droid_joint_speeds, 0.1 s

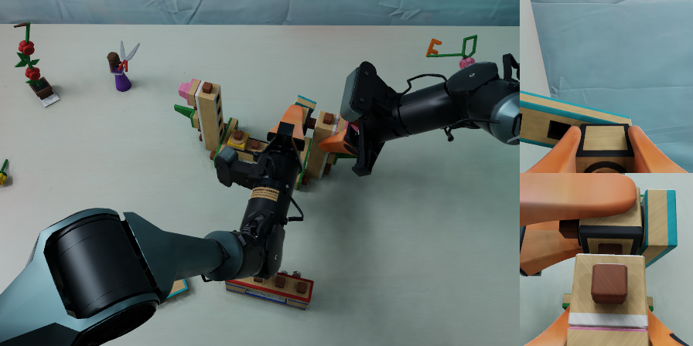R joints 1 106 -64 58 54 -107, 375 -137 123, 20 67 -71, 96 -29 -1, 32. L joints -62 127 -65 -48 -68 -68, 389 -74 143, 96 -29 2, -2 0 100, 31. Camera -11 -3 706, 48 -3 -88, -2 -100 2

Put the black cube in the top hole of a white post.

[0.00, 0.00, 0.00, 0.00, -0.01, 0.00, 1.00, 0.00, 0.03, -0.03, -0.01, -0.01, 0.00, 1.00]
